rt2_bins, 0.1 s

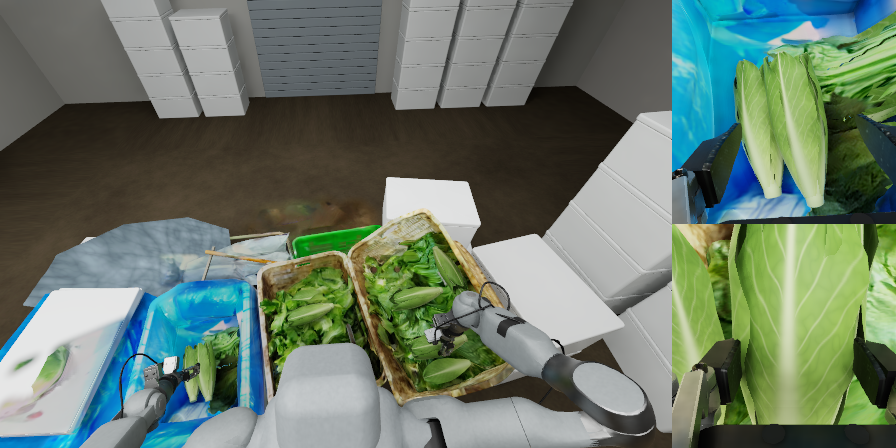R 296 -382 524, 4 9 -100, 99 15 5, 67. L 276 547 476, 57 10 -82, 18 -98 0, 79. Camera -78 -18 1616, 68 -1 -73, -4 -100 -2

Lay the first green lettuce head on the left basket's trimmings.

0 129 130 138 129 128 128 103 128 128 128 128 128 128 54
